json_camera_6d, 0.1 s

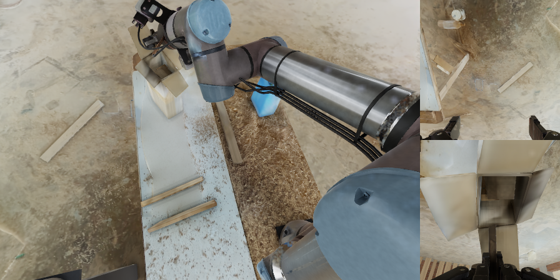R -160 -301 639, -54 -28 80, -77 54 -34, 11. L -528 -55 354, -17 -4 99, -97 16 -16, 87. Camera 773, 9 -44 -89
{"right": {"position": [-0.160, -0.301, 0.639], "rotation": [0.334, 0.798, 0.501, -0.775, 0.535, -0.337], "gripper": 0.011}, "left": {"position": [-0.528, -0.055, 0.354], "rotation": [0.147, 0.987, 0.061, -0.975, 0.155, -0.161], "gripper": 0.087}}

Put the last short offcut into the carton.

{"right": {"position": [-0.159, -0.287, 0.690], "rotation": [0.335, 0.800, 0.498, -0.775, 0.535, -0.337], "gripper": 0.000}, "left": {"position": [-0.528, -0.055, 0.354], "rotation": [0.147, 0.987, 0.061, -0.975, 0.155, -0.161], "gripper": 0.088}}
